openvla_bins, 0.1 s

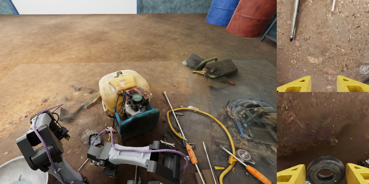R -134 418 681, -4 69 72, 22 -70 68, 37. L -466 311 779, 8 76 65, 63 -54 55, 23. Camera 1106, 1 -70 -72

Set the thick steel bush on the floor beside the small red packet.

128 130 130 128 128 128 0 139 132 125 127 123 122 71
